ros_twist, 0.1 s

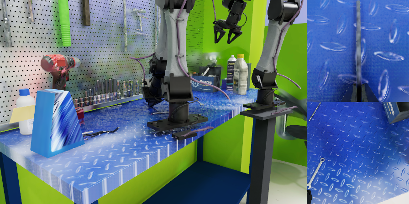R 279 -271 299, 46 2 -89, 1 -100 -2, 90. L 324 135 14, 65 -13 -75, -21 -98 -1, 5. Camera -555 672 241, 83 -52 -21, -53 -85 -1

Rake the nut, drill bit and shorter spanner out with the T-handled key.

right_twist: {linear: {x: 0.000, y: 0.000, z: 0.000}, angular: {x: 0.00, y: 0.00, z: 0.00}}
right_gripper: {position: 0.090}
left_twist: {linear: {x: -0.078, y: 0.167, z: -0.007}, angular: {x: -0.02, y: -0.01, z: 0.34}}
left_gripper: {position: 0.000}
